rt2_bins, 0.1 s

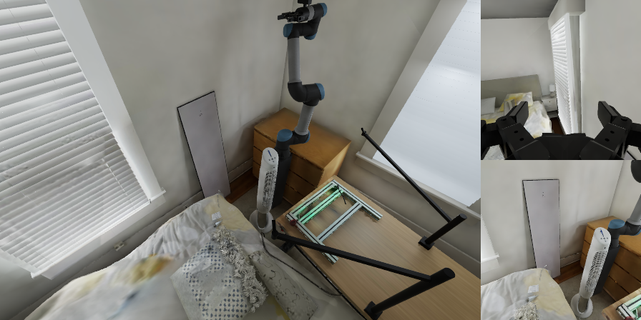R 62 -106 1775, 99 -11 -5, -12 -99 -8, 85. Camera 1125 927 2120, -41 -56 -72, -81 59 0

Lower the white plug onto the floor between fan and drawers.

0 135 113 122 131 126 134 0
